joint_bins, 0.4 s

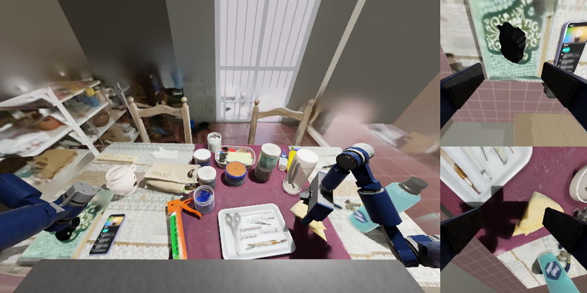R joints -66 57 81 -118 47 130 -31, 402 -364 132, 0 0 -100, 87 -50 0, 86. L joints -136 -78 38 -89 35 122 67, 352 693 152, 0 1 -100, 2 -100 -1, 85. Torso joints 554. Base. Camera 115 1 719, 78 0 -63, 0 -100 1

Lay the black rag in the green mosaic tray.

done
